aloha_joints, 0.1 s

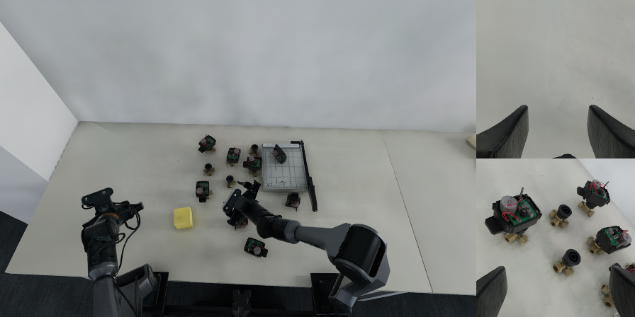R joints 57 96 -43 49 -22 -65, 289 30 114, 67 50 -54, 73 -54 41, 80. L joints 25 44 -29 -2 40 1, 197 386 171, 58 28 -77, 44 -90 0, 45. Camera -94 -2 937, 54 2 -84, 4 -100 0
[0.439, 0.767, -0.510, -0.028, 0.691, 0.019, 0.46, 0.999, 1.677, -0.751, 0.856, -0.385, -1.138, 0.80]

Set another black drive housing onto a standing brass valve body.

[0.439, 0.767, -0.510, -0.028, 0.691, 0.019, 0.46, 1.017, 1.644, -0.707, 0.934, -0.454, -1.072, 0.80]
